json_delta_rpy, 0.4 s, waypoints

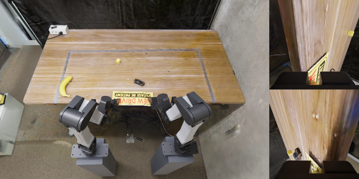R 324 -98 16, 80 19 -57, -59 5 -81, 0. L 313 96 15, 80 -20 -57, 59 2 81, 0. Camera -195 25 965, 52 -3 -85, -3 -100 2

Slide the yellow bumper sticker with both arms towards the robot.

{"right": {"position": {"x": -13.2, "y": -6.2, "z": -18.6}, "rotation": {"roll": -2.3, "pitch": 4.2, "yaw": 0.0}}, "left": {"position": {"x": -10.4, "y": 2.6, "z": -19.2}, "rotation": {"roll": 1.3, "pitch": 4.2, "yaw": -0.4}}}
